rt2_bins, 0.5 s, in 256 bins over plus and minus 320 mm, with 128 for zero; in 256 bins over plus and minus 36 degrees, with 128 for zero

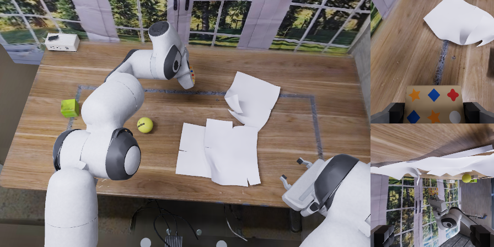R 393 -364 131, 71 71 0, -71 71 0, 78. L 767 21 156, 11 -32 -94, -96 -27 -1, 55. Camera 68 -6 1128, 44 2 -90, 6 -100 0

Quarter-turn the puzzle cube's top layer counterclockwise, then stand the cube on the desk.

0 128 128 128 128 128 128 0 94 91 128 128 128 67 101
